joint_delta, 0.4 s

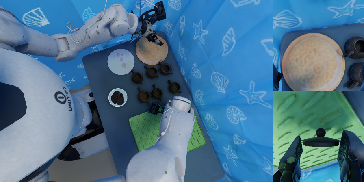R joints 19 -87 -68 -67 -60 -37 -5, 502 -171 45, 11 -7 -99, 64 77 2, 56. L joints 69 -77 -86 -105 73 0 -60, 562 243 212, 81 -13 -57, -14 -99 2, 120. Camera 297 -106 821, 7 17 -98, 94 -35 1

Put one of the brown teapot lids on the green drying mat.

R486492491515509505505513
